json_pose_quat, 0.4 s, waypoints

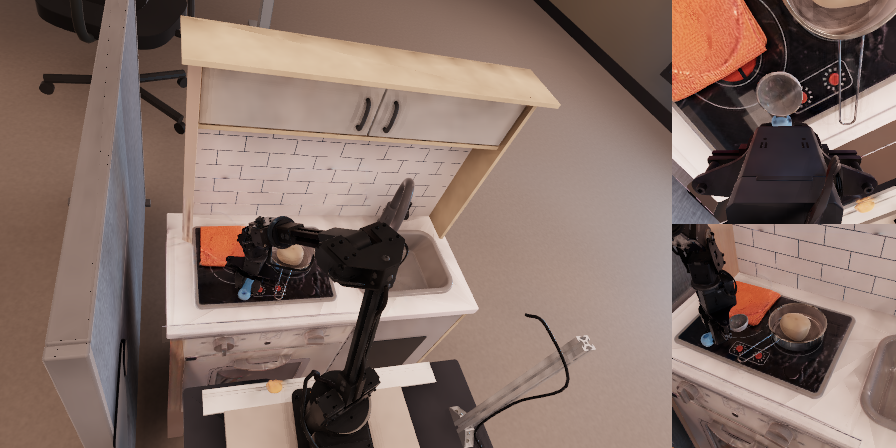R 248 110 44, -2 0 -100, -47 -88 1, 20. Camera -207 237 764, 61 -33 -72, -20 -94 27
{"arm": {"position": [0.248, 0.110, 0.044], "rotation": [0.004, 0.970, -0.244, -0.010], "gripper": 0.020}}

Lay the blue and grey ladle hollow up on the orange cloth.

{"arm": {"position": [0.306, 0.127, 0.046], "rotation": [-0.002, 0.953, -0.301, -0.001], "gripper": 0.000}}
